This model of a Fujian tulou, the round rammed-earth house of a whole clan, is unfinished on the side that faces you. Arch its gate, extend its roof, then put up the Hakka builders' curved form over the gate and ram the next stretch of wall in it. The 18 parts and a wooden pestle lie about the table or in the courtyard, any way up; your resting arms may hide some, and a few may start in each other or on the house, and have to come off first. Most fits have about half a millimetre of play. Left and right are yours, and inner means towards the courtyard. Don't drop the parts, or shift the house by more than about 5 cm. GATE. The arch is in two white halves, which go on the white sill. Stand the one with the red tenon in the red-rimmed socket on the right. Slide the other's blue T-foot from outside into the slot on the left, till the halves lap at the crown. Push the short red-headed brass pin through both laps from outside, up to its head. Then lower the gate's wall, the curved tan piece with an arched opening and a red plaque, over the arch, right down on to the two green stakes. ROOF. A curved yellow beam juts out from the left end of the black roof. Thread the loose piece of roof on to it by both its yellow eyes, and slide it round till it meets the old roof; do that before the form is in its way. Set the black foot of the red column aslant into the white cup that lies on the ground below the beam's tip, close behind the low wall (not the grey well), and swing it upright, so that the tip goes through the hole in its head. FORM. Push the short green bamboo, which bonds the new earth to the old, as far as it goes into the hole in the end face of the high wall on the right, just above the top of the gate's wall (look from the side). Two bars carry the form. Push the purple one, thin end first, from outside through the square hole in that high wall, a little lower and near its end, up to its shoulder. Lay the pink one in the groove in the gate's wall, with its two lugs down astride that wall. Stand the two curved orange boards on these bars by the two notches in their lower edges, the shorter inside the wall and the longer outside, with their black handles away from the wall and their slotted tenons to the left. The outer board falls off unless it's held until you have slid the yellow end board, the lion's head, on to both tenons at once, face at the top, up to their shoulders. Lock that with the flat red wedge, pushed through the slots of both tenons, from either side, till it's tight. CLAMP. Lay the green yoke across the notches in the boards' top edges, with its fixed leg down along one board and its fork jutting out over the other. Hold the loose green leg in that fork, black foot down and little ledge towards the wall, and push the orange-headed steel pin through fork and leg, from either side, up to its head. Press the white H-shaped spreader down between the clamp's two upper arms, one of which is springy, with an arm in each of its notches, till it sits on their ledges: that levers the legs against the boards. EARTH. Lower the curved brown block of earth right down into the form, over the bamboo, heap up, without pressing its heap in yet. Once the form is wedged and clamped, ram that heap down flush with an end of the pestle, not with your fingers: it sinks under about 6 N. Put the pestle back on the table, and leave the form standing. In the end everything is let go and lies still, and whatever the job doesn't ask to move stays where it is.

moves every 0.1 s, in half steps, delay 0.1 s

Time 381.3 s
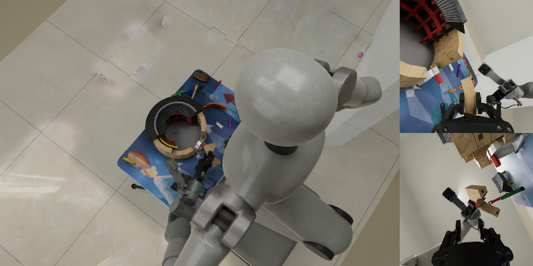C573 R525818337409499459517591461030e625749362 L509824330537532587559420504020e483746218

L496508523503542556490
L496508523503542556490e474500525
L496508525503544556490e476502526
L493506532505542556490
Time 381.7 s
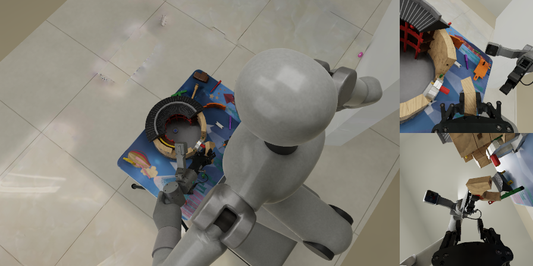C573 R526818337409499459517590461030e625749362 L508827334546549574585451479020e476745223

L493506532505542558490
L498510527505540554490
L495510529504538550490
L486518529502528534490
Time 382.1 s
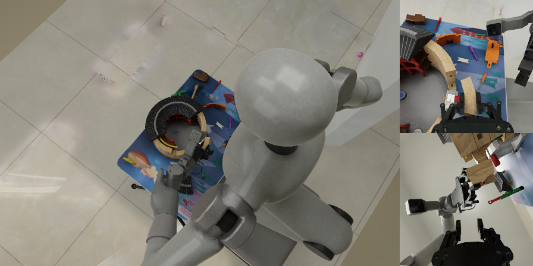C573 R526818337409499459517590461030e625748362 L506829340543566562587489452020e470746230

L481522530501516518490
L488518512499506508490
L500508502
L505504495
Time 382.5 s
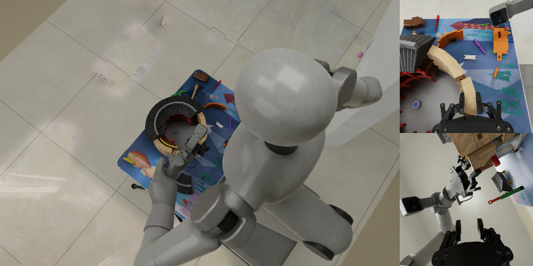C573 R526818337409499459517590461030e625748362 L502832344540570559583500444020e468747237

L505504495
L505504495
L505504495
L504502497
hold
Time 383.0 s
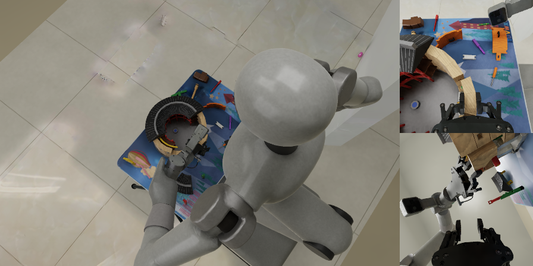C573 R526818337409499459517590461030e625748362 L503832344540570559583500444020e468747237

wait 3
L498498500
L498496502502498500490
L491498508
L487502508
L486502510
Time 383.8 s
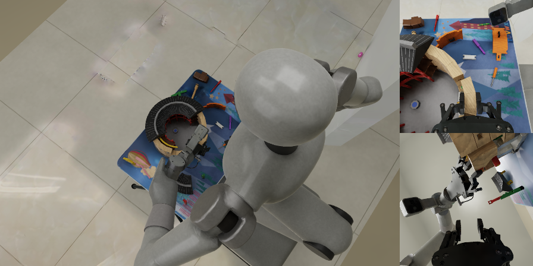C573 R526818337409499459517590461030e625748362 L502833344540570559583500444020e468747237

L489498510
L489502508
L491506508
L491510506
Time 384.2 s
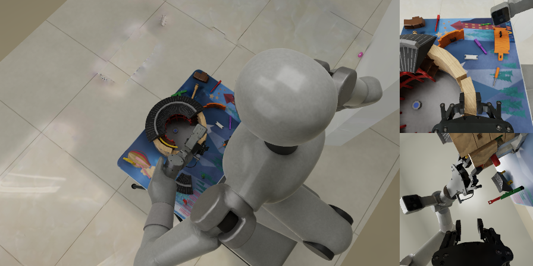C573 R526818337409499459517590461030e625748362 L502833345540570559583500444020e468747238

L490512502
L490512500
L489512498
L489512496
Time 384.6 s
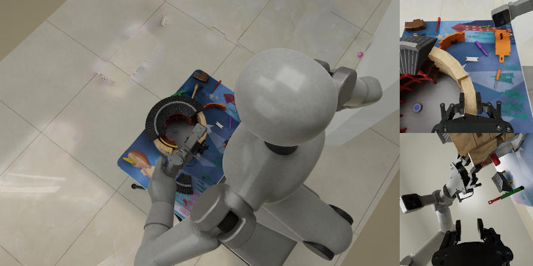C573 R526818337409499459517590461030e625748362 L502833347541569560583500444020e468748239

L489512496
L489512494
L489512494
L489512494
L491512493
L491512493
L489512494
L489512494
L491512493
L491512493
L491502495497498505490
L493494497495498505490
L495494497
L498496500
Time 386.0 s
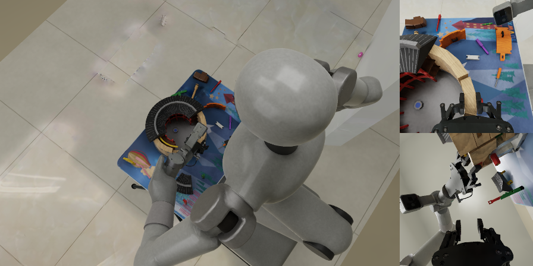C573 R526818337409499459517590461030e625748362 L501833346539571559583501444020e468747239

L496498501
L496498501
L496498501
L496498503
hold
L496500503502500500490
L496504503504500497490
L498506502
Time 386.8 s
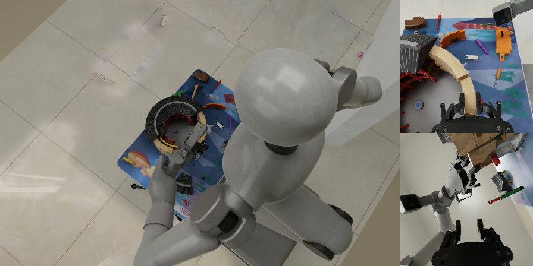C573 R526818337409499459517590461030e625748362 L501833346539570559583501444020e468747238

L498508500
L498506500
L498506500
L498508500
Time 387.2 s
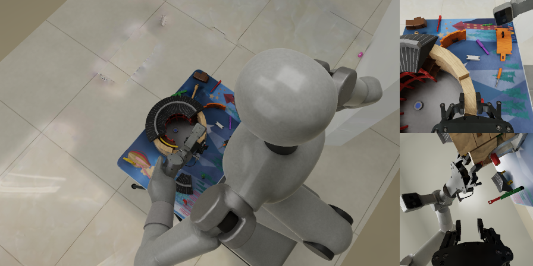C573 R526818337409499459517590461030e625748362 L501833347540570560583501444020e468748239

L498508500
L498506500
L500504500
hold
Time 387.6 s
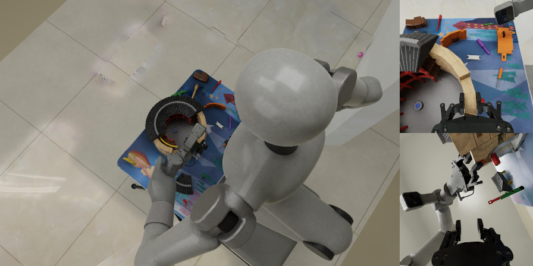C573 R526818337409499459517590461030e625748362 L501834347540569560583501444020e468748239

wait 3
L500508498
L500512498
L498512500
L500512500
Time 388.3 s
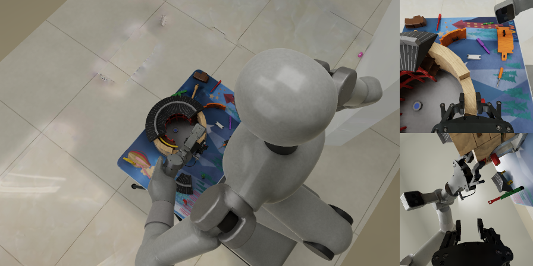C573 R526818337409499459517590461030e625748362 L501836347540569560583501444020e469749240

L500512500
L500510498
L500506498
L498506498
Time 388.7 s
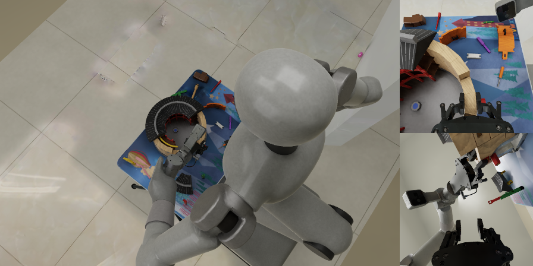C573 R526818337409499459517590461030e625748362 L501837347540569560583501444020e469749240

L498506498
L500506498
L500506498
L500504498
L500504498
L500506498
L500506498
L500504498
L500504498
L500506498
L500506498
L500504500500500500514
L500502500
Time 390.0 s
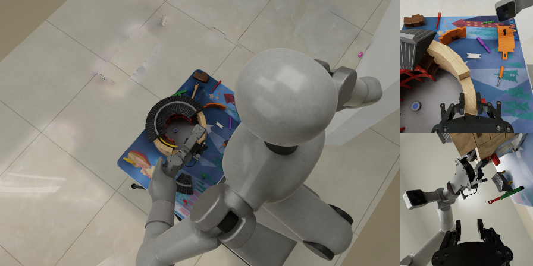C573 R526818337409499459517590461030e625748362 L501837347540569560583501444020e469749240

L500502500500500500510
hold
hold
L502498502
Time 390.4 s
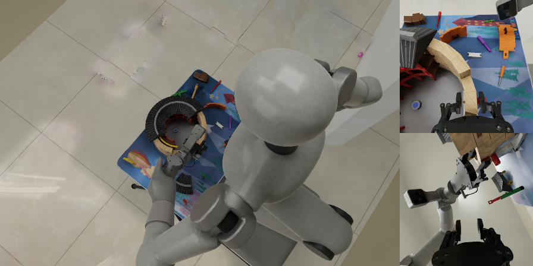C573 R526818337409499459517590461030e625748362 L500838347540569560583501444031e469749240

L502498502
L498478490501506504500
L492460479501510508500
L476470451504526522486
L466486429506542534486
L461496423505550542490
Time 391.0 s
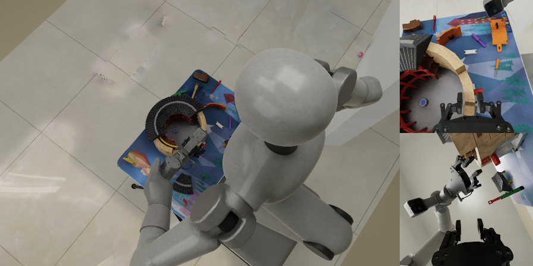C573 R526818337409499459517590461030e625748362 L497832340540572556574511433024e465744236

L462500427505552544500
L467500433507554543500
L467502433507554543500
L467502434507554543500
